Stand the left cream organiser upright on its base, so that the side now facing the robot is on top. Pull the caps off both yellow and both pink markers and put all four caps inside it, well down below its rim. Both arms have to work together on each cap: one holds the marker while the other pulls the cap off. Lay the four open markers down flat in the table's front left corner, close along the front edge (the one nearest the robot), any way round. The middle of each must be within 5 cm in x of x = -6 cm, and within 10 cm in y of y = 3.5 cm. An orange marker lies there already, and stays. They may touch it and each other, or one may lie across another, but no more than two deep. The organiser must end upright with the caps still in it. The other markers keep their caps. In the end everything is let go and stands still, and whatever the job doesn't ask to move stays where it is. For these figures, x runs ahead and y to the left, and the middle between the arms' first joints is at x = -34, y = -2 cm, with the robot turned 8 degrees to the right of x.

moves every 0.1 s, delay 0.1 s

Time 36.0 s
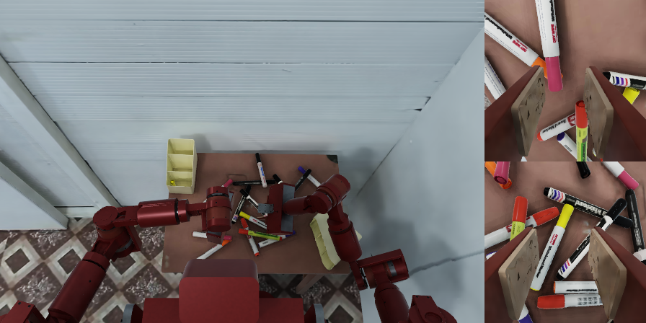C564 R516794347454586520509482598030e587780295 L486803336501600499525500597023e417741322

L502501497500497500500
L502501498500497500500
L502500498500497500500
L502500498500496500500
L502500499500496500500e506511492
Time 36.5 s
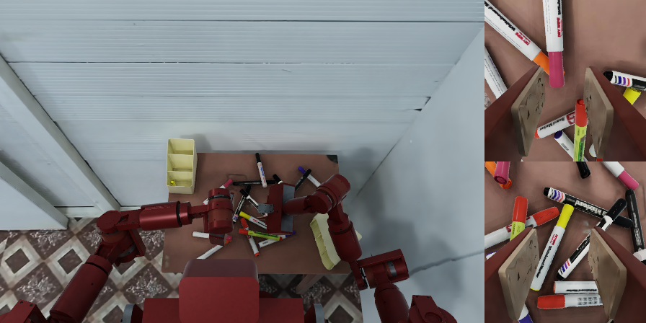C564 R516794347454586520509482598030e587780295 L488803335501600499518500598023e419744320

L502501498500497500500
L502501497500497500500
L501501498
L501501498500498500500
L501500499500497501500
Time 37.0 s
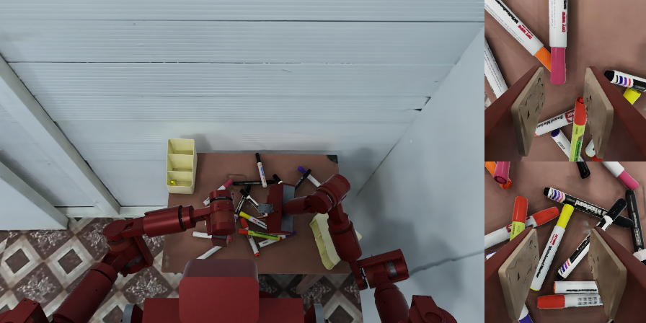C564 R516794347454586520509482598030e587780295 L488803335501600500513500599023e422750316

L502501498
L502501498500499500500
Le503506494
hold
hold
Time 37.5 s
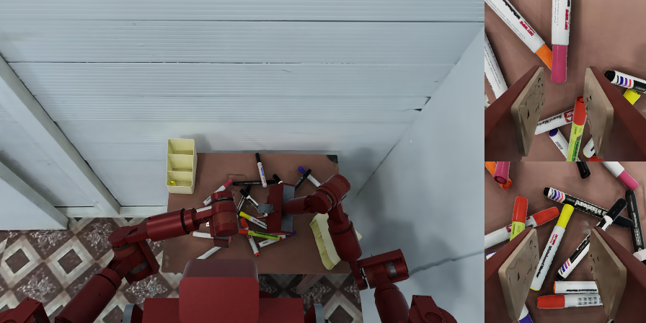C564 R516794347454586520509482598030e587780295 L489803334500600500511500599023e424753313

hold
hold
L499505499500501497500
L498510498499503494500
L498512498499503494500
L499513498499503495500
